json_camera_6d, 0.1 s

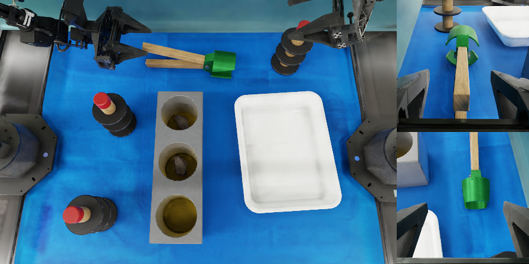R 178 -210 490, -79 9 60, 12 -95 30, 70. L -133 -224 655, 100 9 -2, -10 95 -30, 58. Camera 676, -1 -29 -96
{"right": {"position": [0.178, -0.210, 0.490], "rotation": [-0.598, -0.309, -0.740, 0.120, -0.947, 0.299], "gripper": 0.070}, "left": {"position": [-0.133, -0.224, 0.655], "rotation": [0.008, -0.300, -0.954, -0.096, 0.949, -0.300], "gripper": 0.058}}

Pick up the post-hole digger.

{"right": {"position": [0.178, -0.210, 0.490], "rotation": [-0.598, -0.309, -0.740, 0.120, -0.947, 0.299], "gripper": 0.070}, "left": {"position": [-0.110, -0.215, 0.675], "rotation": [0.015, -0.292, -0.956, -0.103, 0.951, -0.292], "gripper": 0.048}}
